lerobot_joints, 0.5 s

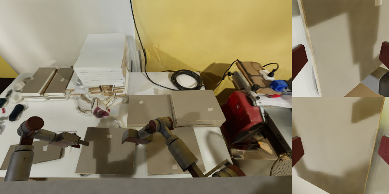R joints 121 -109 -111 -49 19 67 22, 402 109 78, 9 48 -87, 2 -88 -48, 84. L joints -91 -86 79 -96 -40 99 9, 388 398 91, 6 -58 -81, -8 -81 57, 84. Torso joints 359. Base. Head 0 50. Camera 58 3 925, 65 0 -76, -2 -100 -1
{"right_j1.pos": 120.6, "right_j2.pos": -109.4, "right_j3.pos": -110.6, "right_j4.pos": -49.4, "right_j5.pos": 19.1, "right_j6.pos": 67.4, "right_j7.pos": 22.5, "right_grip.pos": 100, "left_j1.pos": -91.4, "left_j2.pos": -85.9, "left_j3.pos": 78.8, "left_j4.pos": -95.5, "left_j5.pos": -39.8, "left_j6.pos": 99.0, "left_j7.pos": 9.1, "left_grip.pos": 100, "t1.pos": 358.9, "forward.pos": 0.0, "left.pos": 0.0, "turn_left.pos": 0.0, "pan.pos": 0.0, "tilt.pos": 50.0}

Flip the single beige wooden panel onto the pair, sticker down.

{"right_j1.pos": 122.2, "right_j2.pos": -108.7, "right_j3.pos": -116.2, "right_j4.pos": -43.4, "right_j5.pos": 22.0, "right_j6.pos": 62.2, "right_j7.pos": 24.7, "right_grip.pos": 100, "left_j1.pos": -90.9, "left_j2.pos": -86.1, "left_j3.pos": 79.1, "left_j4.pos": -90.4, "left_j5.pos": -39.3, "left_j6.pos": 94.4, "left_j7.pos": 12.5, "left_grip.pos": 100, "t1.pos": 358.9, "forward.pos": 0.0, "left.pos": -0.1, "turn_left.pos": 0.0, "pan.pos": 0.0, "tilt.pos": 49.8}
